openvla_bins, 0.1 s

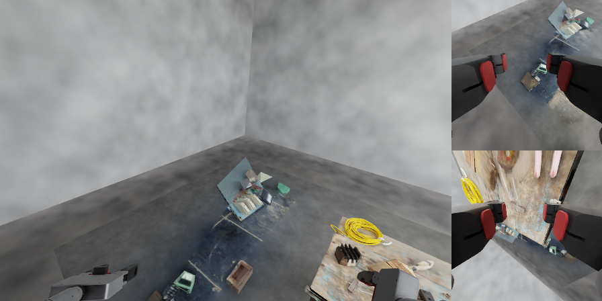R 497 541 725, 18 52 83, -52 77 -37, 105. L -464 521 857, -6 32 94, 100 5 5, 106. Base. Camera 824, 3 -92 -40

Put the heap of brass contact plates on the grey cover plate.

128 127 127 128 128 128 255 128 128 128 128 128 128 255 128 128 128
